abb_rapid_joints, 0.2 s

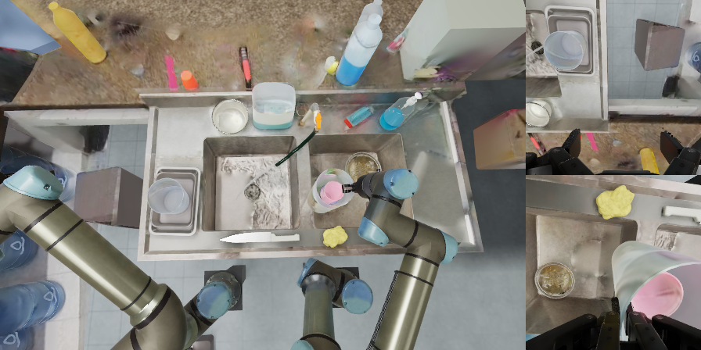R joints 64 -117 115 -96 -82 -30, 372 -240 604, 16 8 -98, -10 99 6, 7. L joints 132 -86 58 -81 -107 40, 374 662 862, 42 0 -91, 0 100 0, 87. Camera 188 77 1575, 24 -1 -97, -2 -100 0
T_ROB_R: MoveAbsJ [64.2,-116.7,115.2,-95.6,-82.3,-29.7], vmax, fine, tool0;
T_ROB_R: g_MoveTo 7.0;
T_ROB_L: MoveAbsJ [131.8,-86.1,57.9,-81.0,-107.0,40.0], vmax, fine, tool0;
T_ROB_L: g_MoveTo 87.5;

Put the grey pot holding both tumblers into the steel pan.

T_ROB_R: MoveAbsJ [77.2,-115.1,109.8,-93.6,-84.1,-18.1], vmax, fine, tool0;
T_ROB_R: g_MoveTo 0.0;
T_ROB_L: g_MoveTo 87.6;
